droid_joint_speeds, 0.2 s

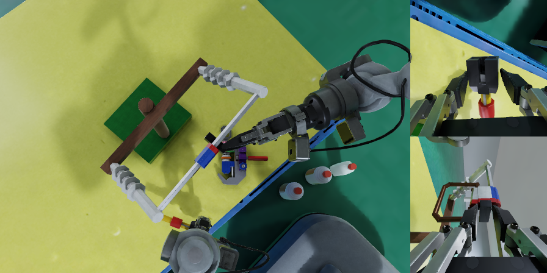R joints -115 -50 49 106 -4 18 56, 503 4 417, 35 93 8, -7 -6 100, 25. L joints -6 -41 58 -106 20 -5 78, 403 171 64, 5 -2 -100, -46 89 -4, 47. Camera 463 91 957, 14 -13 -98, -67 -74 0

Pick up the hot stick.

[0.00, 0.00, 0.00, 0.00, 0.00, 0.00, 0.00, 0.75, -0.13, -0.34, 0.04, 0.40, -0.05, -0.56, 0.12, 0.98]
